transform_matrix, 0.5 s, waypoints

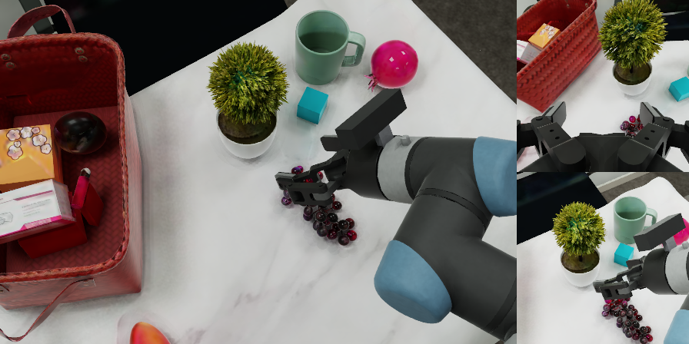R 418 -201 211, 67 27 -69, 14 -96 -24, 85. Camera 174 64 1003, 31 -24 -92, -61 -79 0
matrix: 0.728 0.141 0.671 0.418 -0.067 -0.959 0.274 -0.201 0.682 -0.245 -0.689 0.211; gripper: 0.085

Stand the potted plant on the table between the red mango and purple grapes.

matrix: 0.287 0.598 0.748 0.485 0.152 -0.799 0.581 -0.293 0.946 -0.053 -0.320 0.139
